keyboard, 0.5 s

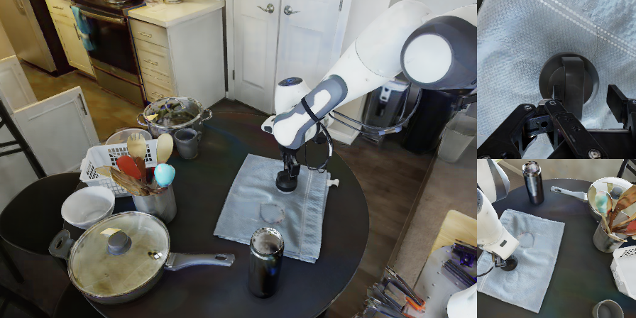R 173 740 790, 10 99 -1, 20 -3 -98, 51. Camera 832, 0 65 76, 100 1 0

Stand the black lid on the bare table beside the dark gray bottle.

> r1 e1 x43
